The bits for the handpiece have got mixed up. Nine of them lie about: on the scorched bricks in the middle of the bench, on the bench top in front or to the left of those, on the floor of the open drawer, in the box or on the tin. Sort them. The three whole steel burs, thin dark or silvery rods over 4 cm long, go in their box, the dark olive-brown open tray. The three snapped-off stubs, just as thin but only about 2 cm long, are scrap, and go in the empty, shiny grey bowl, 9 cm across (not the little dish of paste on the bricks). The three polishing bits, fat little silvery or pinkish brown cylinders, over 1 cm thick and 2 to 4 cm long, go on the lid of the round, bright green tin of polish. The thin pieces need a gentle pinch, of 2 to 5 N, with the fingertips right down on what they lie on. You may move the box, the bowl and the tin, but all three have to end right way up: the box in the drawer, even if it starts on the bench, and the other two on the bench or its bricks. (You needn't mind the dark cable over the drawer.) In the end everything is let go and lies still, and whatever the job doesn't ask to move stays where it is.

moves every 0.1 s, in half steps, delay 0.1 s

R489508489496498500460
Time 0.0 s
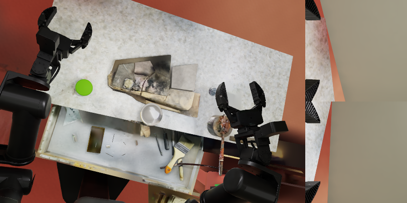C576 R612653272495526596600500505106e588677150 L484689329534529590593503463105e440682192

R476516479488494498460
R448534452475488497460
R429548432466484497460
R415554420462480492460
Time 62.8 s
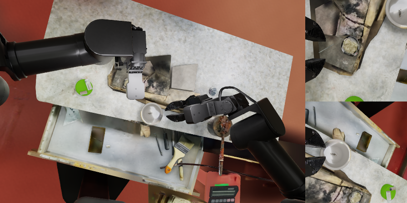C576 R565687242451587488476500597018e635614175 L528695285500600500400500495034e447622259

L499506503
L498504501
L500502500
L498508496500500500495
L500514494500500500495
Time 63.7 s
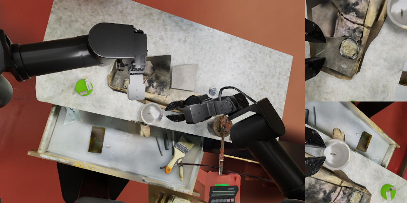C576 R565687242451587488476500597018e635614175 L529699285501600500400501495029e448624258

L497516499
L496512500
L496508502
L498506501e503492503
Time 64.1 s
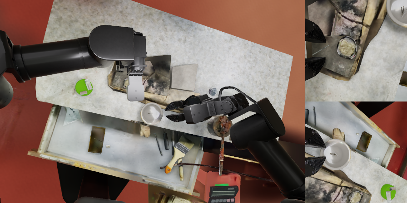C576 R565687242451587488476500597018e635614175 L529701284501600500400501495029e448625258

L498506501e503492503
hold
L501502502
hold
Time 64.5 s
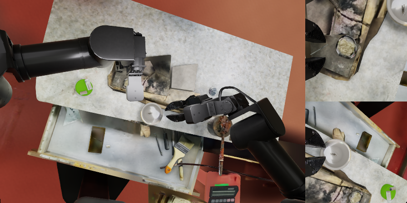C576 R565687242451587488476500597018e635614175 L528702284501600500400501495029e448624258

L501502502
L498504501
L498504501
L498504501
L500504500
L500506500
L498506501
L500500500
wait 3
L500502500
L500504500
L500504500500500500495
L500504500500500500495
L500502500500500500495
L499504498500500500495
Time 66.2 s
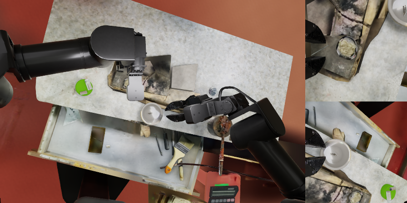C576 R565687242451587488476500597018e635614175 L529702284501600500400501495025e448624258

L499504498500500500495
L499504498500500500495
L499504498500500500495
L499504498500500500495
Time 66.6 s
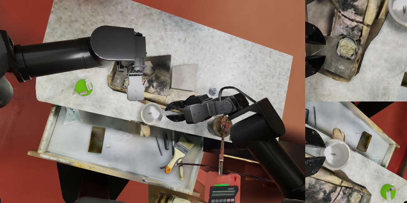C576 R565687242451587488476500597018e635614175 L529702284501600501400501495021e448624258

L499504498500500500495
L499504498500500500495
L497504499500500500495
L497504499498500501495
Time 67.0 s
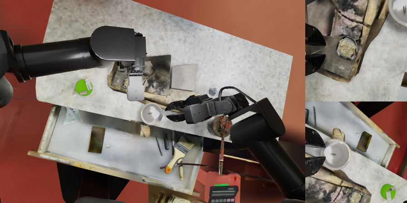C576 R565687242451587488476500597018e635614175 L529702284501600501400501495016e448624258

L499504498498500501495
L499504498500500500495
L499504498500500500495
L499504498500500500495
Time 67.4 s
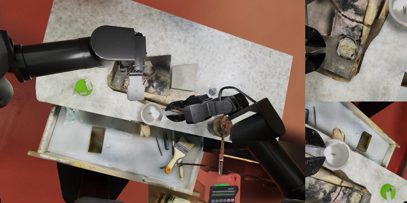C576 R565687242451587488476500597018e635614175 L529702284501600501400501495010e448624258

hold
hold
hold
hold
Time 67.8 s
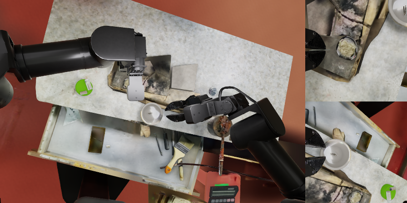C576 R565687242451587488476500597018e635614175 L529702284501600501400501495003e448624258

hold
L499492498500502500496
L499482498
L498466501
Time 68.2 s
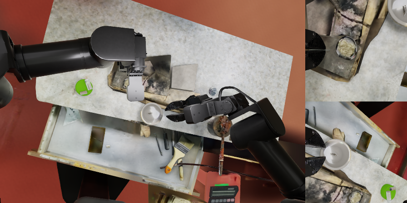C576 R565687242451587488476500597018e635614175 L529702284500600500400500495001e448624258

L500452504
L502464506
L502482504501498497509
L501494502
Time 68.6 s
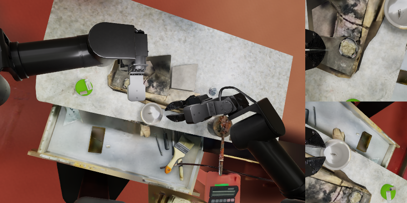C576 R565687242451587488476500597018e635614175 L529696284501600500400501495001e447622259

L501496502
L503496501
L503496501
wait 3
L495486489498496501500
L490474476498492501500
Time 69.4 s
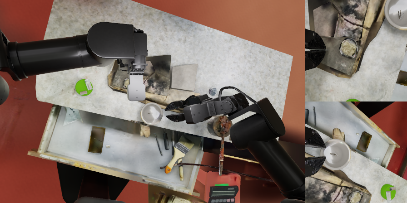C576 R565687242451587488476500597018e635614175 L528696284501600500400501494001e446622259

L477472438496476500500
L464478402494462500500
L454500374491456499500
L453514366492456497500
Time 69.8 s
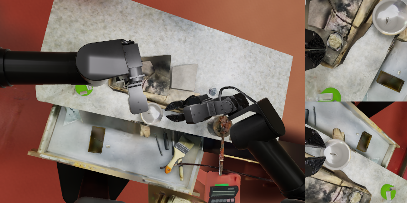C576 R565687242451587488476500597018e635614175 L523691271501600497404500472001e438622257

L451534367492456497500e458526483
L455550369490456496500e473536483
L451558371490458498500
L453558370490458498500
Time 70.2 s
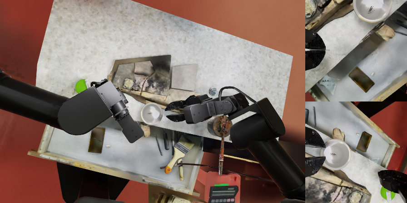C576 R565687242451587488476500597018e635614175 L514698246506600494419502441001e430629254

L459578385492466497500
L466600403492472497500
L470622423491478499500
L476630436494484500500
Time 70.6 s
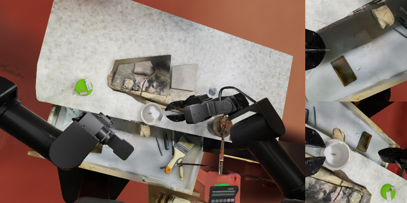C576 R565687242451587488476500597018e635614175 L508714228512599493436502423002e428644246

L476636447494484500500
L478638446494484500500
L477636451496482500500
L477632451496484500500
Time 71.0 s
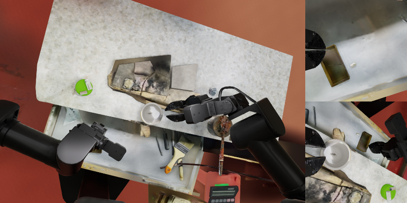C576 R565687242451587488476500597018e635614175 L505740219515599492445502416002e423660232

L479614459496488502500
L483598470496490502500
L493566483498494501500e497524456
L494542492e500516470
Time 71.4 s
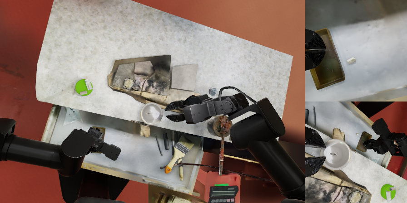C576 R565687242451587488476500597018e635614175 L502761213516598492452501412002e421668219

L500518494
L498506496
hold
hold
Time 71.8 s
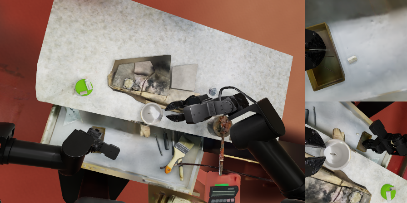C576 R565687242451587488476500597018e635614175 L501765212515599492453500412002e421670215

L502500499500500500514
L502500499500500500508
L507486495498494496505
L509470490495488493500
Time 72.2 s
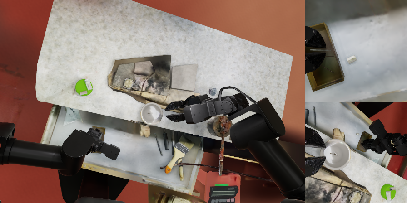C576 R565687242451587488476500597018e635614175 L502765212516598492453500412010e420670214

L530462468490468476500
L547462452487448462500
L542486439487446462522
L539506447491450467522
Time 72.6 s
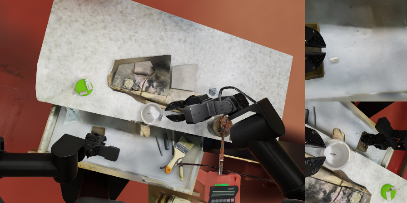C576 R565687242451587488476500597018e635614175 L510758206536593493477502403012e414671201

L521520461493466479517
L508522473495480489506
L502514490498492494500
L501506493
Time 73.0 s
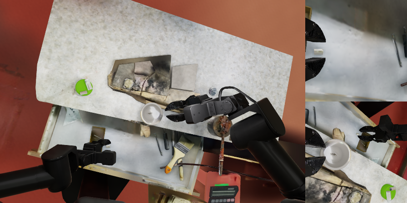C576 R565687242451587488476500597018e635614175 L514761200550587500498501400030e410672184

hold
hold
hold
L506514498498500501495
L512526497498500501495
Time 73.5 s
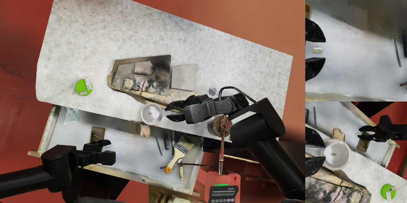C576 R565687242451587488476500597018e635614175 L514761199550586499498500400030e410672184

L513526499500500500495
L509524501
L505516502
L503510503
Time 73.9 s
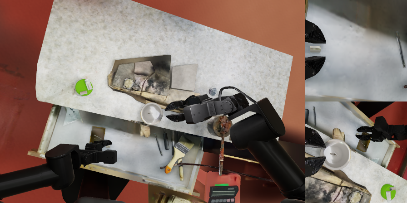C576 R565687242451587488476500597018e635614175 L516766199550587499499499400026e413673183

L503504501502500499494
L503502501500500500494
L500502500501500502488
L498502501501500502488
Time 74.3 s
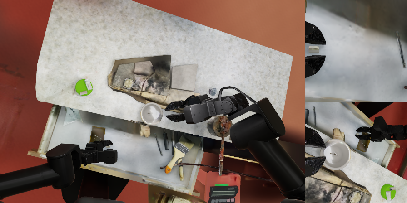C576 R565687242451587488476500597018e635614175 L516767199551586499499499400020e413674183

L499502503501500502490
L498502505502500499492
L498502505502500499493
L497502503501500502495
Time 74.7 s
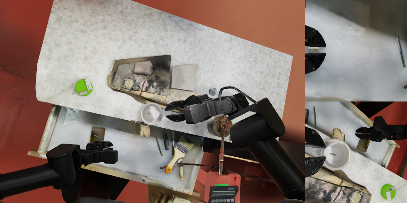C576 R565687242451587488476500597018e635614175 L517767199551586499498500400011e413674183

L496502502501500502495
L498502501500500500504
hold
hold
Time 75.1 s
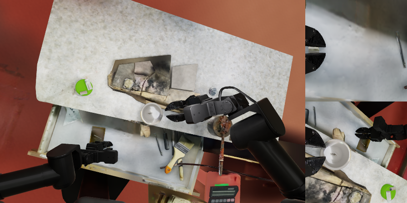C576 R565687242451587488476500597018e635614175 L517767199550586499498500400011e413674184

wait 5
L496484502
L495466504
L495426519499508498500
L489398537499514498500
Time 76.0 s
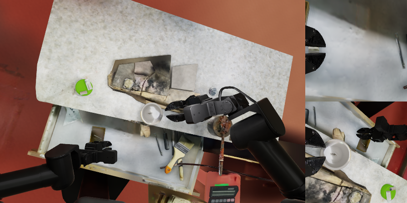C576 R565687242451587488476500597018e635614175 L515763200549587498498499400011e411672185

L485380563503518497500
L483376570503520497500
L479376576503520497500
L481376575503520497500
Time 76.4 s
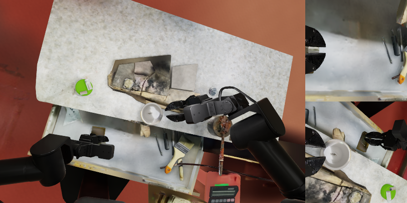C576 R565687242451587488476500597018e635614175 L510741210549587491485498401011e405666197

L478378576504520498500
L478376576506520498500
L474384584506524498500
L471392592506526498500
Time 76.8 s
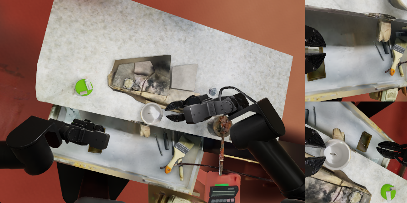C576 R565687242451587488476500597018e635614175 L505718223547587483470498405011e399656212

L464410610506530498500
L457424620504532498500
L450442629504532500500
L451450628504532498500
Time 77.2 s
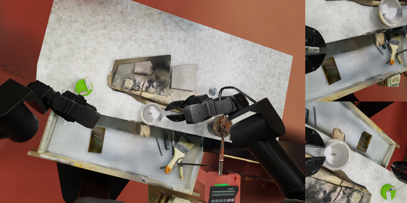C576 R565687242451587488476500597018e635614175 L497701242543586473449499414011e396644222

L457478611502528499500
L466500594502524499500
L479514559500516500500
L487516536500508500500
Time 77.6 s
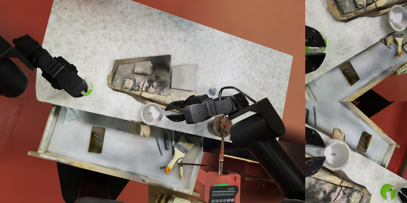C576 R565687242451587488476500597018e635614175 L489697263537587467434500425011e399641228

L496508512
hold
hold
hold
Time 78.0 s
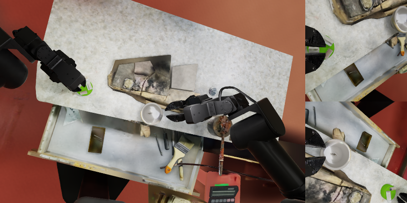C576 R565687242451587488476500597018e635614175 L487699266536587466432500427011e400642229

hold
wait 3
L499514498
L497530499
L497532499
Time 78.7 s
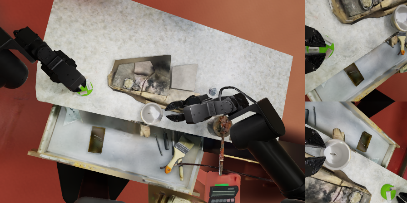C576 R565687242451587488476500597018e635614175 L488700266536587466431500427011e401642229

L498524496
L499512498500500500514
L499506498500500500507
L500488500500500500505
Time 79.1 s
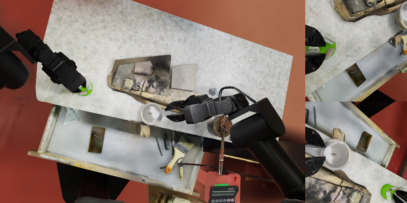C576 R565687242451587488476500597018e635614175 L487704266536587466431500427015e401643229

L500474500
L501444502
L500422504e488462512
L500412506504500498511e486458514
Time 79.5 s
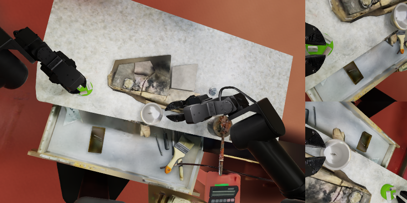C576 R565687242451587488476500597018e635614175 L487697265536586465431499427018e400641230

L498414505502500499511
L501430502502500499509
L500444504
L500470500
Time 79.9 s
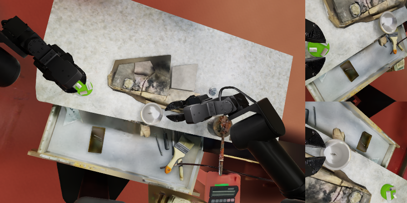C576 R565687242451587488476500597018e635614175 L487682265536587465431500428028e399635232

L499488503
hold
hold
hold
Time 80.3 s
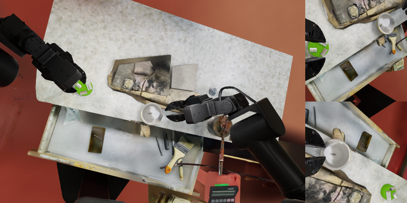C576 R565687242451587488476500597018e635614175 L487679265536587466431500428029e398634232

hold
hold
hold
hold
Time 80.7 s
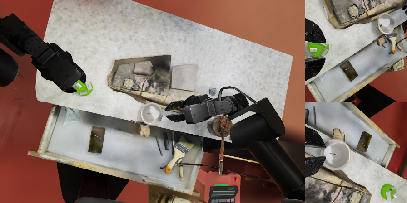C576 R565687242451587488476500597018e635614175 L487679266536587466431500428029e398634232

hold
hold
hold
hold
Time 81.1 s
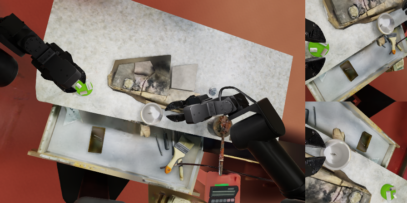C576 R565687242451587488476500597018e635614175 L487679266536587466431500428029e398634232

hold
hold
hold
hold
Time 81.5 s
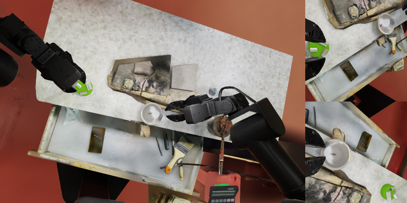C576 R565687242451587488476500597018e635614175 L487679266536587466431500428029e398634232

done
